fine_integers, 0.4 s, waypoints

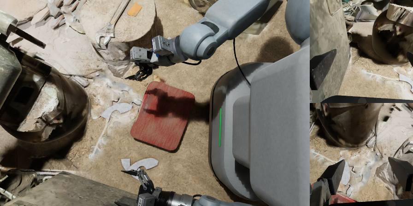R 424 -198 337, 76 11 -64, 14 -99 -2, 71. L 422 208 368, 95 -14 -27, -14 -99 0, 101. Camera 301 -15 1058, 2 -9 -100, -100 -5 -1
42444,-19775,33659,-27772,-1790,-12962,7103,42152,20811,36827,24313,-1717,18363,10140

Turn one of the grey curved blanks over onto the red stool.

46590,-11982,19875,-28826,-2131,-9503,7013,42152,20811,36827,24313,-1717,18363,10140
